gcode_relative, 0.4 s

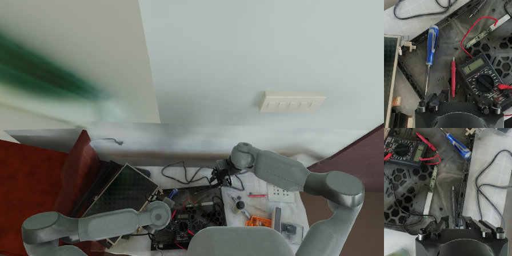R 437 -82 88, -10 32 -94, 95 30 0, 27. L 276 113 86, 16 -9 -98, -49 -87 0, 28. Camera 51 41 1301, 50 -2 -87, -1 -100 2

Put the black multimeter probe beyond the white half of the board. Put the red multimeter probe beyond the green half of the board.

T1 G91 G1 X-11.0 Y32.2 Z-34.3 A-0.3 B-0.1 C1.1 S18.4
T2 G91 G1 X15.1 Y-3.2 Z-34.7 A-0.1 B0.4 C-0.5 S19.0
